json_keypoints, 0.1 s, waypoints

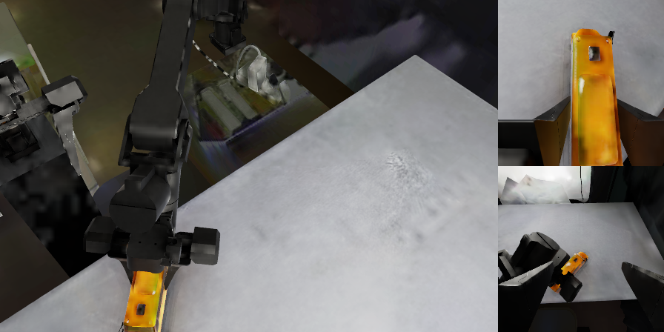R 354 -249 284, 75 -1 -66, -1 -100 0, 86. L 417 -187 45, 32 -42 -85, -64 -75 13, 39. Camera 718 -232 709, -47 35 -81, 60 80 0
{"right": {"points": [263.7, -247.8, 362.9, 354.7, -196.2, 283.8, 353.2, -302.0, 283.8]}, "left": {"points": [378.9, -136.9, 146.6, 398.2, -209.2, 48.3, 436.1, -164.8, 40.7]}}

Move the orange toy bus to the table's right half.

{"right": {"points": [263.4, -247.9, 363.6, 354.6, -196.1, 284.8, 353.2, -302.1, 284.7]}, "left": {"points": [379.5, -137.7, 141.6, 411.5, -195.1, 40.7, 424.5, -180.1, 38.3]}}
